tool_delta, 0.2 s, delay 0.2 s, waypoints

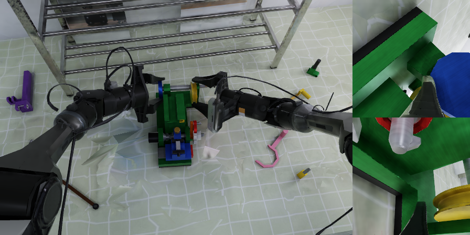R 57 607 409, -80 31 51, -3 -87 49, 69. L -46 597 411, 62 53 58, -5 -71 70, 52. Camera 676, 0 88 48, 100 0 0

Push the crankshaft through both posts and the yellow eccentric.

R501499499501500500499 L495500504501500500498
